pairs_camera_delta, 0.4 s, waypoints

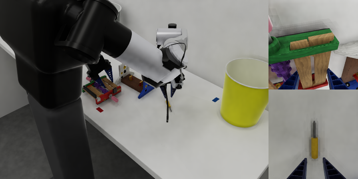R 155 29 1207, 4 88 48, -98 13 -15, 28. L -129 -29 1305, 40 77 49, 72 -60 35, 47. Camera 822, -1 -78 -62

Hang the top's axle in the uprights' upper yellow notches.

R: position x=+0 y=+0 z=+0 grip=-1 | L: position x=+25 y=-69 z=-42 rotation rx=-0.4 ry=+0.5 rz=-1.6 grip=-13
